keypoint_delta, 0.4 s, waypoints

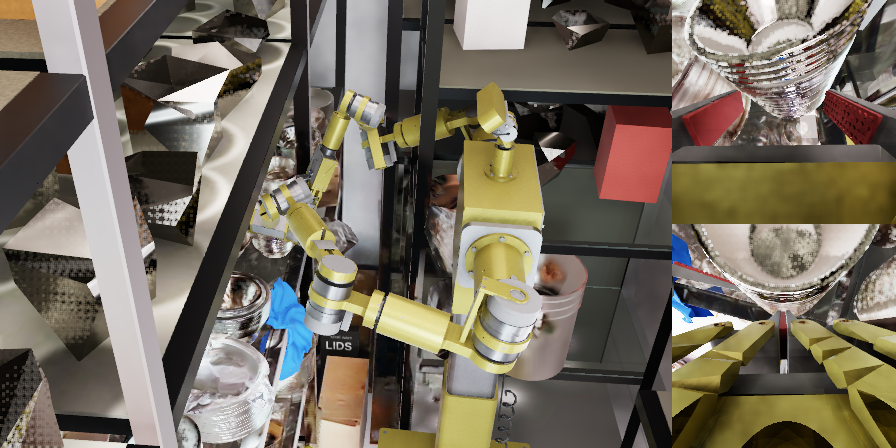R -92 1150 1722, -35 93 -9, -19 3 98, 0. L -177 1174 1658, -8 72 69, 97 21 -10, 83. Camera 1263, 0 56 83, 100 0 0

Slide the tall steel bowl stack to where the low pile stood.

R502501503497500505498499505 L502503508502499504493495502
